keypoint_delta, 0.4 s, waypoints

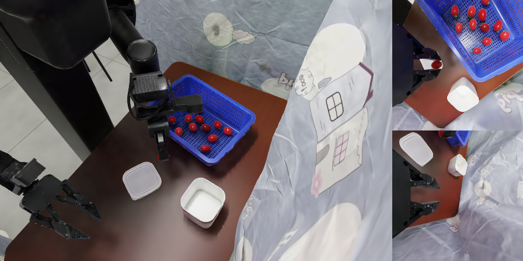R -255 619 146, 68 63 -37, -38 -12 -92, 40. L -103 683 379, 3 98 -21, 22 -21 -95, 28. Camera 803, 0 82 57, 100 0 0

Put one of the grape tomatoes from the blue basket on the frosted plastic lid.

R500500500498499496502501504 L481545450493512537468496520
